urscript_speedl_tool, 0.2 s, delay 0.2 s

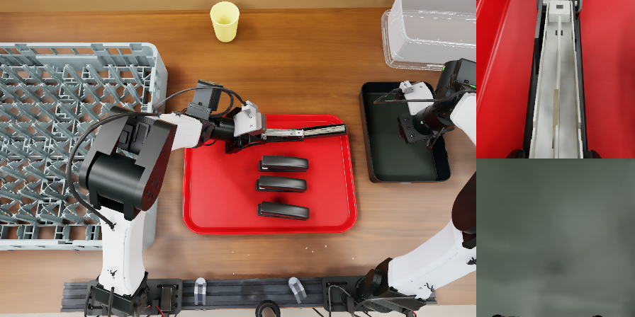R 423 742 311, 12 97 20, 96 -16 24, 39. L 59 769 308, 87 49 3, 4 0 -100, 29. Camera 785, 0 95 31, 100 0 0

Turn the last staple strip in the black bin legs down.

speedl(in_tool([0.022, -0.015, 0.017, -0.09, 0.59, 0.34]), a=5) # right
rq_move(162) # right
speedl(in_tool([0.000, 0.000, 0.000, 0.00, 0.00, 0.00]), a=5) # left
rq_move(255) # left
